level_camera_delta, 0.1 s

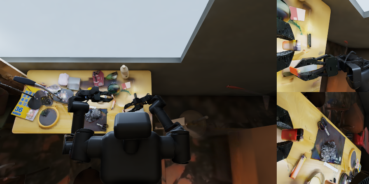R -97 1299 281, -79 55 -28, -34 -1 94, 26. L -196 1179 366, 77 63 14, 18 -1 -98, 22. Camera 1380, 1 94 33, 100 -1 0

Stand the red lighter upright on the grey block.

R500502499498501500487 L500500500500500500487
